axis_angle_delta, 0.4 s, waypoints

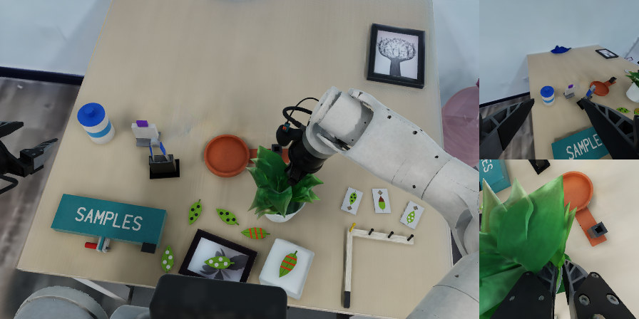R 419 -92 101, -8 29 -95, 93 -33 -18, 3. L 356 415 285, 77 -29 -57, -34 -94 1, 80. Camera 20 -25 988, 43 6 -90, 13 -99 0

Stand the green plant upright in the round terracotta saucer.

right position: 0.2 0.1 1.4; rotation: 0.82 -0.55 -0.17 0.4; gripper: 0.0
